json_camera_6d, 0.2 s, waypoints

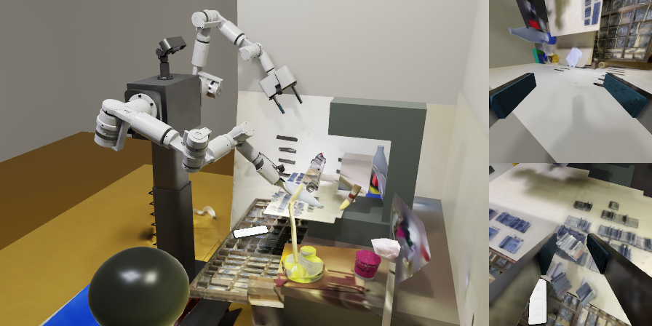R 181 108 1757, 70 65 29, 8 34 -94, 41. L 226 -274 2073, 52 85 8, -77 42 47, 94. Camera 742, 0 -94 -34
{"right": {"position": [0.181, 0.108, 1.757], "rotation": [0.706, -0.684, -0.183, 0.082, 0.336, -0.938], "gripper": 0.041}, "left": {"position": [0.226, -0.274, 2.073], "rotation": [-0.370, 0.306, -0.877, -0.773, 0.423, 0.473], "gripper": 0.094}}

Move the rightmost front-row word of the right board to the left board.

{"right": {"position": [0.215, 0.089, 1.804], "rotation": [0.699, -0.702, -0.131, 0.160, 0.333, -0.929], "gripper": 0.000}, "left": {"position": [0.226, -0.274, 2.073], "rotation": [-0.370, 0.306, -0.877, -0.772, 0.423, 0.474], "gripper": 0.094}}
